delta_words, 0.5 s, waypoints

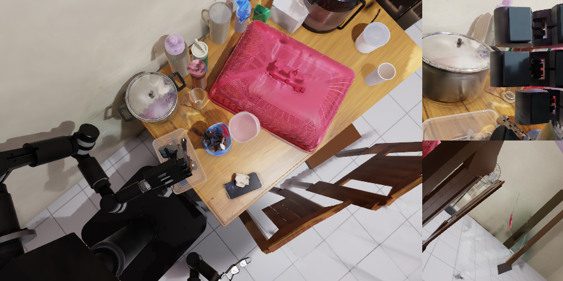R 182 1101 -403, 65 35 67, -71 -1 70, 114, tips -112 -40 144, -162 -174 130, -136 -195 131, -110 -214 123. L -159 1059 61, -30 69 66, 53 -46 71, 0, tips -112 76 122, -91 87 106, -55 89 105, -34 108 98. Camera 1286, 0 99 12, 100 0 0

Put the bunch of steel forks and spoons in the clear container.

Rt500500500i500500500m500500500r500500500 L left 9 down 88 tipaway 1 cw 1 tipleft 4t500500500i500500500m500500500r500500500
